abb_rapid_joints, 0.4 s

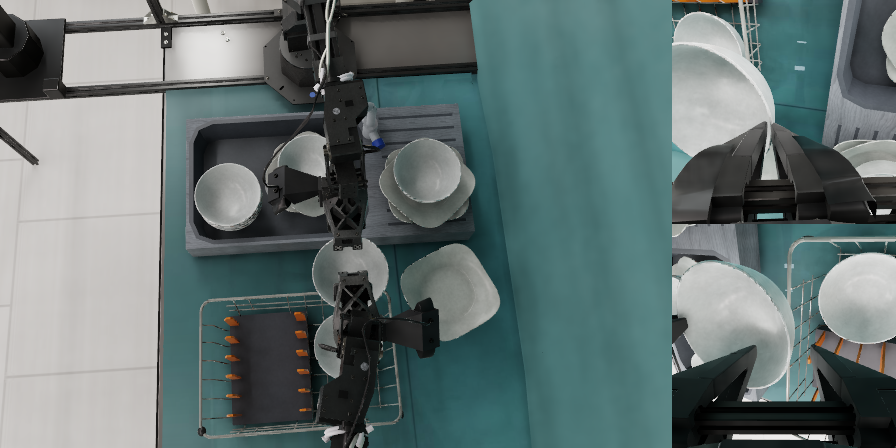R joints -11 -18 23 6 60 77, 51 -119 234, 0 42 -91, 0 -91 -42, 42. L joints 6 6 -4 -2 69 98, 49 5 234, 0 -33 -95, 1 95 -33, 2. Camera 14 -285 1275, 2 29 -96, 100 -6 0
T_ROB_R: MoveAbsJ [-11.1,-18.4,23.2,5.7,60.2,77.1], vmax, fine, tool0;
T_ROB_R: g_MoveTo 41.8;
T_ROB_L: MoveAbsJ [6.5,5.9,-4.1,-2.2,69.0,97.6], vmax, fine, tool0;
T_ROB_L: g_MoveTo 1.6;

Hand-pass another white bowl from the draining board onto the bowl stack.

T_ROB_R: MoveAbsJ [-11.2,-17.3,24.5,5.7,58.6,76.9], vmax, fine, tool0;
T_ROB_R: g_MoveTo 21.2;
T_ROB_L: g_MoveTo 0.0;
